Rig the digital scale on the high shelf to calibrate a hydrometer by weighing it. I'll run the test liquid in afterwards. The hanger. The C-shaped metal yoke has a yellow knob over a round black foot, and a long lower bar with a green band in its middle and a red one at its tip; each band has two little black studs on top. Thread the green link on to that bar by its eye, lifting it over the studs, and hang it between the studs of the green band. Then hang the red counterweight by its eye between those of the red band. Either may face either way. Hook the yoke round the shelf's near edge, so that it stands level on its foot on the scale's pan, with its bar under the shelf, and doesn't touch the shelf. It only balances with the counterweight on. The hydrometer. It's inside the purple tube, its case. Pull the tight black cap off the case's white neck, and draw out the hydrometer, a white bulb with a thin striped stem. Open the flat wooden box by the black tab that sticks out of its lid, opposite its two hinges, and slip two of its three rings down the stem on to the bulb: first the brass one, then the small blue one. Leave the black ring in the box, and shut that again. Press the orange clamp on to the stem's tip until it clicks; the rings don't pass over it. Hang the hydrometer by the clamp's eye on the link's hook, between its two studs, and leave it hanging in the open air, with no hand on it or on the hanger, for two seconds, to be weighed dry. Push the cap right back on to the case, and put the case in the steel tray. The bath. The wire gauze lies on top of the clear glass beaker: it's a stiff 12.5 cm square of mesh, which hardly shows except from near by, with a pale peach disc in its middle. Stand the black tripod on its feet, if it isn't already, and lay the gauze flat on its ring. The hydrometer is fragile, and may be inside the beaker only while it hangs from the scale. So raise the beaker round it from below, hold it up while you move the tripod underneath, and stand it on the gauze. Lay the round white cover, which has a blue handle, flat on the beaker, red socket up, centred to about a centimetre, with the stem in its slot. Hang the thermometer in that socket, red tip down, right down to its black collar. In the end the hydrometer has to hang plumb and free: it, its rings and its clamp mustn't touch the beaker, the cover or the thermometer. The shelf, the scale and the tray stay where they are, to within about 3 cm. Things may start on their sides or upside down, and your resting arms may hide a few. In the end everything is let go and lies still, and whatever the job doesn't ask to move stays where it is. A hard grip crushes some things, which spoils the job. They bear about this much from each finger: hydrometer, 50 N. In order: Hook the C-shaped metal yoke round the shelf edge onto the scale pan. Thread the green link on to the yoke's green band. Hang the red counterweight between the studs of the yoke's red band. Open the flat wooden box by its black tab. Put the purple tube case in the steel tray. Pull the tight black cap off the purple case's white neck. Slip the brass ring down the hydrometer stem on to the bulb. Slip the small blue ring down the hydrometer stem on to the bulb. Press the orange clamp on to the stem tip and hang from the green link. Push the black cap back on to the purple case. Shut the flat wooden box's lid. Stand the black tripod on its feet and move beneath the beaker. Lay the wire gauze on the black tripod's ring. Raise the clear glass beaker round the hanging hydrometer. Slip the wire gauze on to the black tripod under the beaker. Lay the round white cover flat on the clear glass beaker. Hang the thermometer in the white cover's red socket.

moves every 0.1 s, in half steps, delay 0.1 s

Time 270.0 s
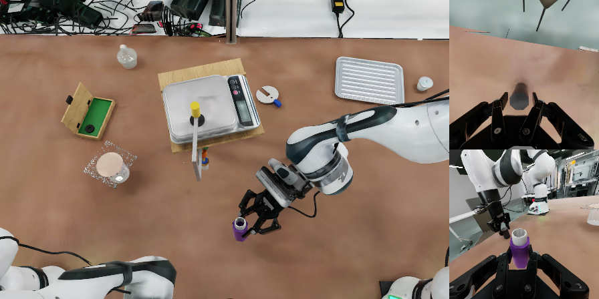C566 R512725287427534440442517580040e632611303 L487746233499600501401500485062e409594239

R438530440501478517490
R443524449502482514490
R438526445506480513490
R434526441510478512490
